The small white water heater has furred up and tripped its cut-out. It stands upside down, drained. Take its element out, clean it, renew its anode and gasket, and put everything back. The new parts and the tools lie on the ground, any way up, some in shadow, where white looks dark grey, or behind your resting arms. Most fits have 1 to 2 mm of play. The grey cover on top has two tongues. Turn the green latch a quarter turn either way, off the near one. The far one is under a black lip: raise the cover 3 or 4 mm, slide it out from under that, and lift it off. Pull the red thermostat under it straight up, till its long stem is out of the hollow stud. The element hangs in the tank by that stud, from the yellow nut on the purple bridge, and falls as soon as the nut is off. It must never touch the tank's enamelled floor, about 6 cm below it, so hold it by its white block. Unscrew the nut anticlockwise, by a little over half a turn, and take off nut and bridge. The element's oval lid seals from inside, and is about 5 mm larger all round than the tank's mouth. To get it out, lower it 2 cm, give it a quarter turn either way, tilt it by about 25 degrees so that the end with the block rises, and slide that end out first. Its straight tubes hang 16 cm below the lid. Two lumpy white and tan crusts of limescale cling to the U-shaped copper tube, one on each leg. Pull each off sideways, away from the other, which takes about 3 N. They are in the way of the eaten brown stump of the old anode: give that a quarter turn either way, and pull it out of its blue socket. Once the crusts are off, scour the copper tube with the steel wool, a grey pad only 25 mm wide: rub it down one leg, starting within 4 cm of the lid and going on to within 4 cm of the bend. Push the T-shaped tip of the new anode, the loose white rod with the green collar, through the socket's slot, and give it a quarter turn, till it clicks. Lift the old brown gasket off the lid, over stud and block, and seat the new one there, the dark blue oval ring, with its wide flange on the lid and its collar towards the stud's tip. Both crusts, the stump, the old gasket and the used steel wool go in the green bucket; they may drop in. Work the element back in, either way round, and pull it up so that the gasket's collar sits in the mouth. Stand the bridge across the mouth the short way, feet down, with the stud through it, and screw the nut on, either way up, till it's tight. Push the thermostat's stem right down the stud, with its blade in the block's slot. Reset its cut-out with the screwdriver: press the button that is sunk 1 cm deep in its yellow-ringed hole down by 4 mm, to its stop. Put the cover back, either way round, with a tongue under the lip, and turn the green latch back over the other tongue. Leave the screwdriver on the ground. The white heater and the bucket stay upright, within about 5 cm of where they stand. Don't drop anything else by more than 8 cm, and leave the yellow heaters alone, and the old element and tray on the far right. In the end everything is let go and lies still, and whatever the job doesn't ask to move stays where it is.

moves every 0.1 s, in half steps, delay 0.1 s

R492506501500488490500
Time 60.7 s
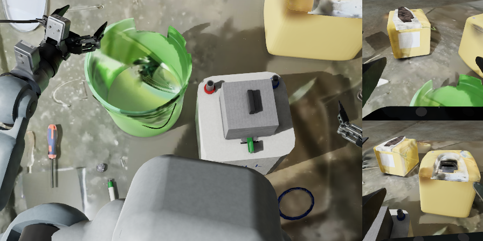C571 R601726344485525596599499516102e596736188 L449731397541528587590500457102e392738249

R482512501500476478500
R484520499497472474500e572440495
R483522497497472474500e571440499
R481524495497472474500
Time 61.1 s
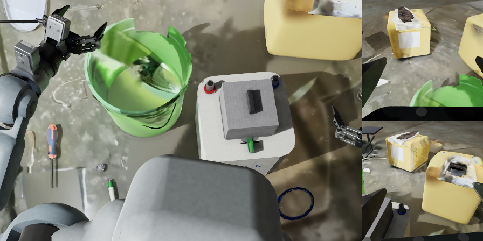C571 R596728345471529591592483534102e605729189 L449731397541528587590500457102e392738249

R481524495497472474500
R480522494497472474500
R480522494499472474500
R480520494499472476500
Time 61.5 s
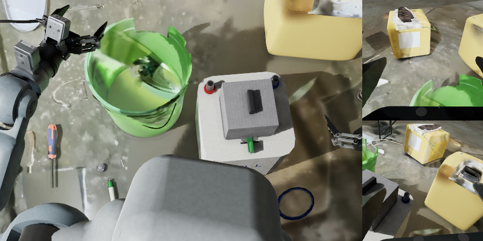C571 R591732343459536584578467552102e616721191 L449731397541528587590500457102e392738249

R480520492499472476500
R480520492499472474500
R478520492501472473500
R478520492501472473500
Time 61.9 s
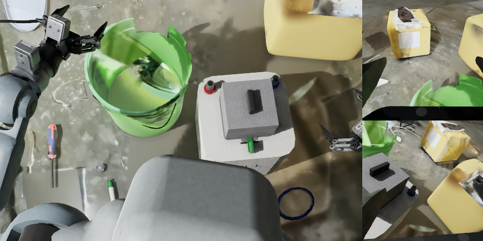C571 R586736342450544575559453566102e624714196 L449731397541528587590500457102e392738249

R478520492501472473500
R478518492501470473460
R478518492501470475460
R480518494501472475460
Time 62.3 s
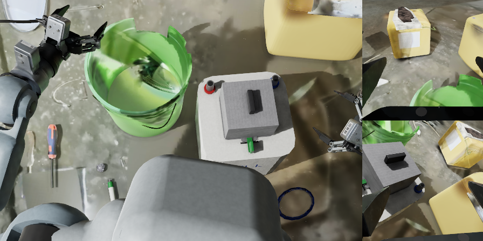C571 R581739340445553564534444575074e631707202 L449731397541528587590500457102e392738249

R480518492501472475460
R478518492501470475460
R480518492499470474472
R480520492499470474487
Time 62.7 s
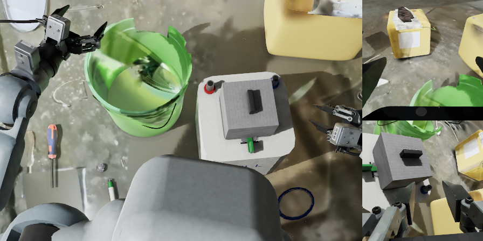C571 R577743338443561555510439579030e636700208 L449731397541528587590500457102e392738249

R480518492501470475500
R482520489499470476500
R482520489499470476500
R482520491501470475500
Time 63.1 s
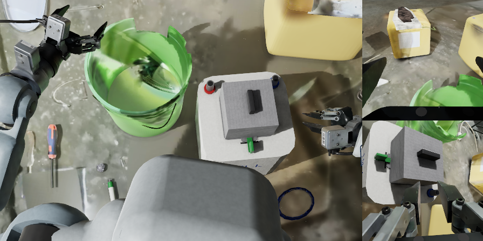C571 R572747336445573541479440577023e643688220 L449731397541528587590500457102e392738249

R482518491501470475500
R482518489499468476500
R480518490499468476500
R482520489501470475500
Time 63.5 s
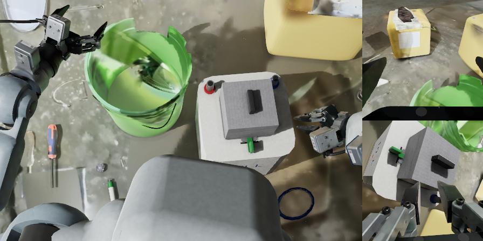C571 R569750334451582530453446569023e646675231 L449731397541528587590500457102e392738249

R483520487501468475500
R481518485500468478500
R481518487500468478500
R482518489502468477500
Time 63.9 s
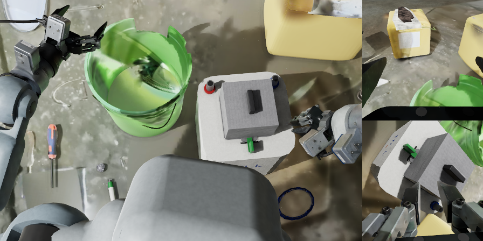C571 R566754332460589521430455556023e645663244 L449731397541528587590500457102e392738249

R479518488501468475500
R479518488502468477500
R479518488502466477500
R483520487500468478500
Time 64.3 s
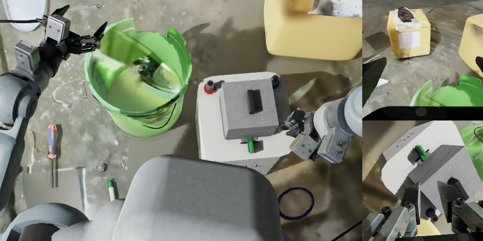C571 R563757331470594516415466540023e642654256 L449731397541528587590500457102e392738249

R481520485500468478500
R483520485500468478500
R483520485500466478500
R488512490499480486500
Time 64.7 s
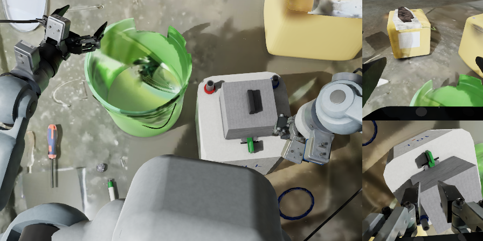C571 R560762328484598511403482516023e635646270 L449731397541528587590500457102e392738249

R488510492500482488500
R491512494501480486500
R488512490501478486500
R493508493500488492500
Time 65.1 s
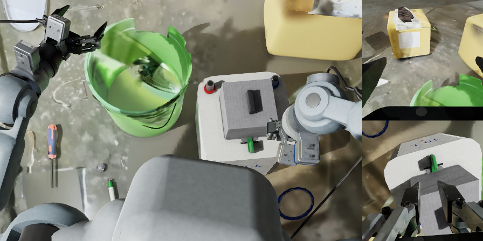C571 R558764327492599510400491503023e630642279 L449731397541528587590500457102e392738249

R493506495500490492500
R493508495500484490500
R489510494500480488500
R491510494500484490500
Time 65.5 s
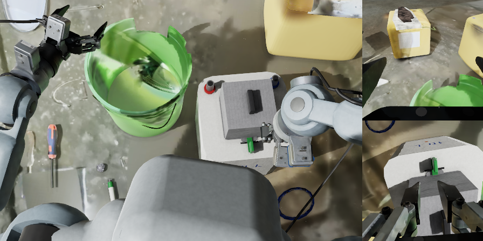C571 R557765326498600510400498494023e626641284 L449731397541528587590500457102e392738249

R495506495501492496500
R497502496
hold
hold
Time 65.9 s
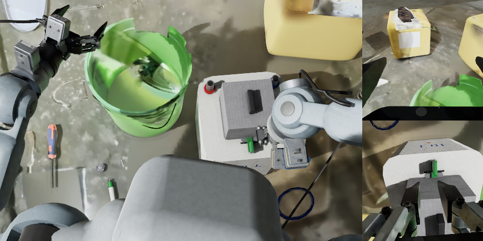C571 R556766326499599510400500490023e624641288 L449731397541528587590500457102e392738249

hold
R493530503
R487558508
R489554506
R489556506
R488560510
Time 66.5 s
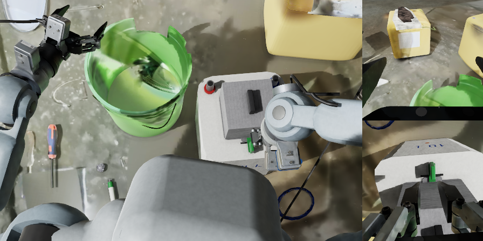C571 R553776328499599511400500490023e621646295 L449731397541528587590500457102e392738249

R487560507
R493542505
R495534505
R497530507
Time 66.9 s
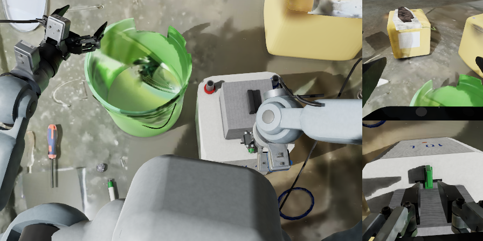C571 R551785329499599510400500490023e618651301 L449731397541528587590500457102e392738249

R497528505
R499522504
R499520504
R501518504
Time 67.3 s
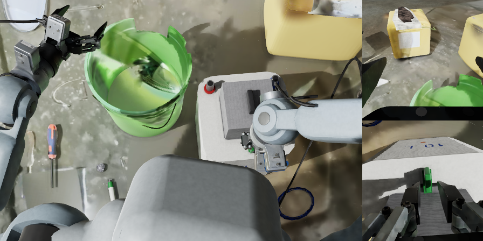C571 R550789329499599510400500490023e616654304 L449731397541528587590500457102e392738249

R501516504
R501516504
R501516504
R502510502500500498477
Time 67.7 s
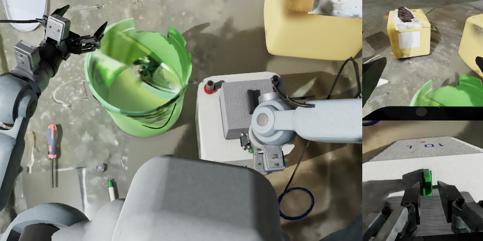C571 R550792330499599510400500490023e616656305 L449731397541528587590500457102e392738249

R502504502500500498477
R502502502500500500486
R500502502500500500493
R500500502500500500493
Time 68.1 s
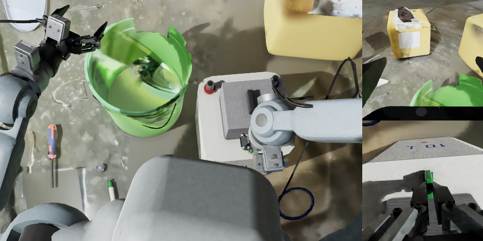C571 R551793330500600510400501490008e615656306 L449731397541528587590500457102e392738249

R500500502500500500493
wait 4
R500502502499454496493
R500502500500410492493
R500500500502396489493
R498500500502396489493
R498500500502396487493e441448523
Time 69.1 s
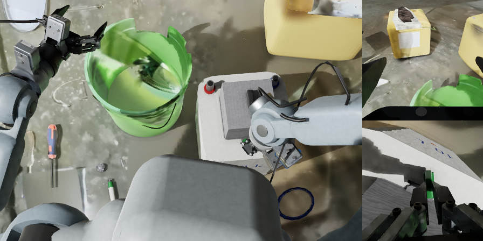C571 R551793330500599510432507427009e609650308 L449731397541528587590500457102e392738249

R498500498500398490492e416432528
R500500498500394490492
R500500498500396490492
R499500496501440494514
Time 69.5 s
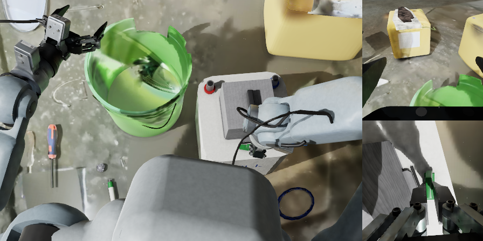C571 R552793331499599510503510401009e597641312 L449731397541528587590500457102e392738249

R499500496500484498512
R497500496500500500510
hold
hold
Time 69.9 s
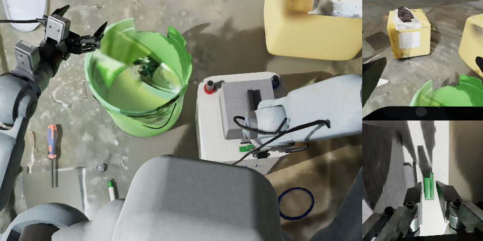C571 R552793331500599510509510401019e593638312 L449731397541528587590500457102e392738249

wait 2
R499486496
R499472496
R500468498
R500470498
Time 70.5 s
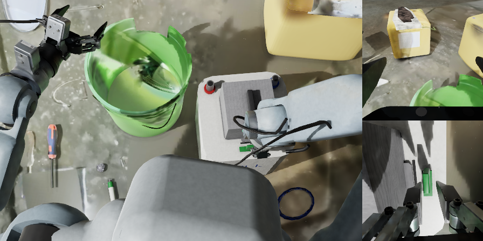C571 R551789330500599511510510401019e593636311 L449731397541528587590500457102e392738249

R502484498
R500494500
hold
hold
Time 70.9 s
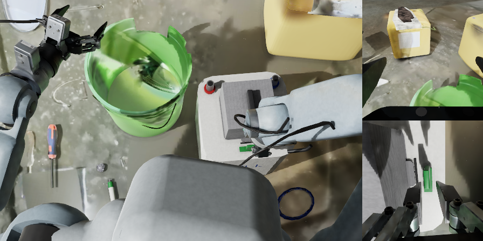C571 R551787330500599511510511401019e594633309 L449731397541528587590500457102e392738249

R502484500500516502516
R502468498499532504516
R498458502501538506511
R496458503501538504500e505468473
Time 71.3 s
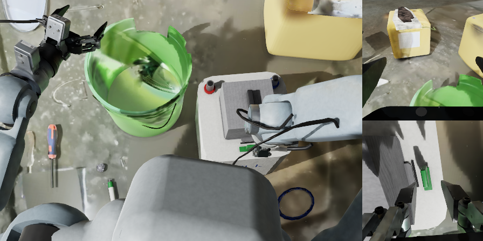C571 R552782329500600510491510401034e597631306 L449731397541528587590500457102e392738249

R496458501501536504500e491460475
R501458504503534504500
R503462506503536504500
R499464506501538504500e485464476
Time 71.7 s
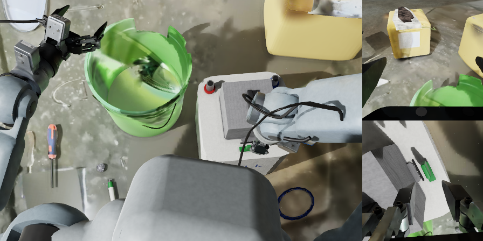C571 R552775329500600510464509407034e597625301 L449731397541528587590500457102e392738249

R498468511501538504500e472460481
R503470518502536502500
R502474520503536504500
R499476527503538504500
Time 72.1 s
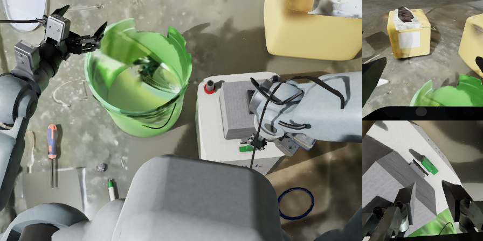C571 R551769330500600509440507421034e595620297 L449731397541528587590500457102e392738249

R498478535501538504500e480482494
R498482541501538504500e475484499
R501488551502538502500
R500494553502538502500
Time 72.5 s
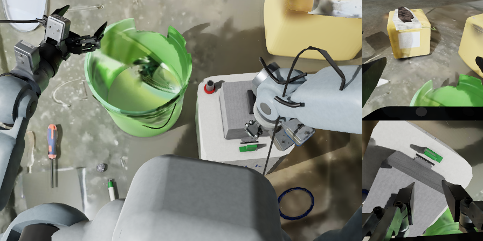C571 R550766336499600509420505441034e592618297 L449731397541528587590500457102e392738249

R498498555503538504500
R496502556503536504500
R498502555501538504500e504524522
R498502555501538504500e510528522
